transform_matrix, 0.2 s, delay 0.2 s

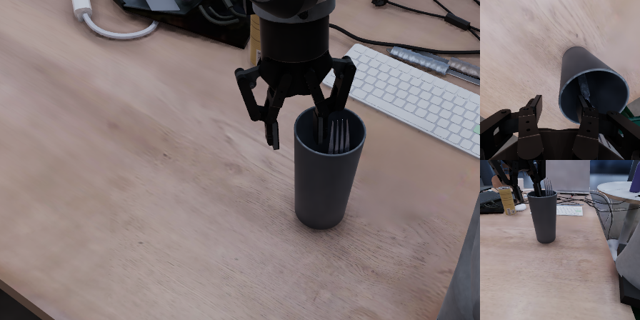R 316 -43 167, -22 12 -97, -54 -84 2, 44. Camera -107 412 802, 51 -44 -74, -66 -76 0
matrix: 0.812 -0.539 -0.224 0.316 -0.526 -0.842 0.118 -0.043 -0.252 0.022 -0.968 0.167; gripper: 0.044

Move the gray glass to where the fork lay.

matrix: 0.813 -0.534 -0.234 0.315 -0.525 -0.845 0.102 -0.047 -0.252 0.040 -0.967 0.149
